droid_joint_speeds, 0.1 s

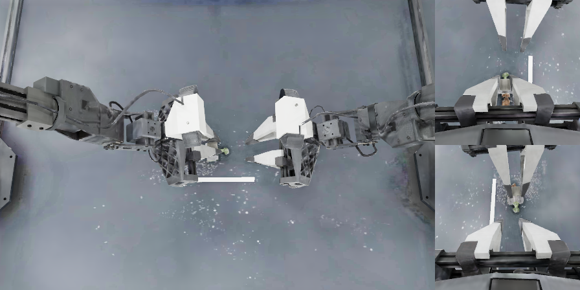R joints -13 10 55 -19 -29 9, 47 -75 53, -1 80 -60, 100 1 0, 26. L joints 8 16 38 7 -10 -4, 56 10 50, 7 -73 -68, -99 -10 0, 16. Camera -169 -9 788, 29 1 -96, 0 -100 -1

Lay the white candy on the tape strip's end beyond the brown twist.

[0.00, 0.00, 0.00, 0.00, 0.00, 0.00, 0.57, -0.02, -0.01, 0.01, -0.05, 0.01, 0.04, 0.84]
